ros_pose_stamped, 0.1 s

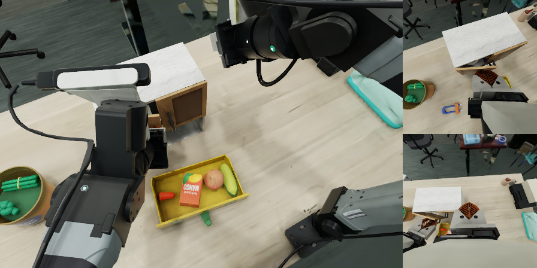R 372 -154 326, 74 -5 -67, -7 -100 0, 0. L 333 45 193, 64 -30 -71, -42 -91 0, 0. Camera 66 58 659, 41 -21 -89, -46 -89 0
right_pose: {position: {x: 0.3720, y: -0.1541, z: 0.3260}, orientation: {x: 0.913, y: -0.032, z: 0.406, w: 0.014}}
right_gripper: {position: 0.0000}
left_pose: {position: {x: 0.3330, y: 0.0452, z: 0.1932}, orientation: {x: 0.902, y: -0.200, z: 0.372, w: 0.083}}
left_gripper: {position: 0.0000}

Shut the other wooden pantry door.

left_pose: {position: {x: 0.3392, y: 0.0431, z: 0.2153}, orientation: {x: 0.894, y: -0.191, z: 0.396, w: 0.087}}
